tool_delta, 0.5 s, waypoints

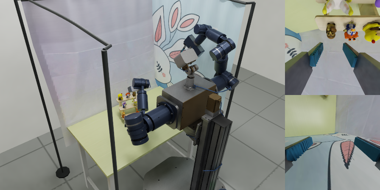R 336 854 1787, -36 84 41, -54 -55 63, 92. L -62 1114 1705, -30 63 72, -92 0 -39, 44. Camera 1345, 0 56 83, 100 0 0

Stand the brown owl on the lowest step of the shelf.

R500500500500500500499 L526495560500500500499
